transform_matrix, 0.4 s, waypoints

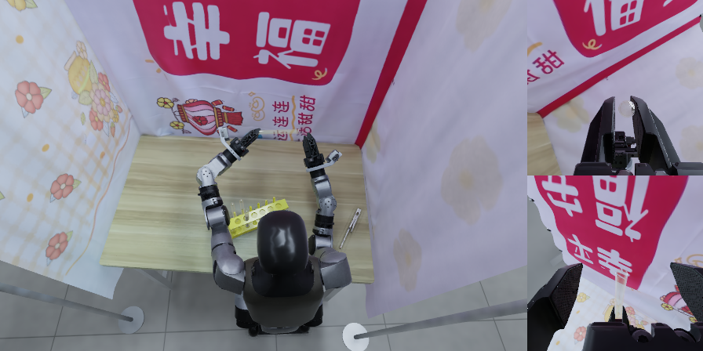R 423 -104 331, 84 25 49, 51 -1 -86, 82. L 446 58 347, 56 -77 32, -50 -1 86, 13. Camera -178 47 1137, 50 -1 -87, -3 -100 -1
right matrix: 0.211 0.507 0.836 0.423 -0.967 -0.014 0.253 -0.104 0.139 -0.862 0.487 0.331; gripper: 0.082
left matrix: 0.659 -0.504 0.558 0.446 0.642 -0.007 -0.766 0.058 0.391 0.863 0.319 0.347; gripper: 0.013

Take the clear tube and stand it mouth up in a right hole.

right matrix: 0.223 0.519 0.825 0.421 -0.965 -0.003 0.263 -0.099 0.139 -0.855 0.500 0.336
left matrix: 0.659 -0.505 0.558 0.446 0.643 -0.007 -0.766 0.058 0.391 0.863 0.320 0.347; gripper: 0.000
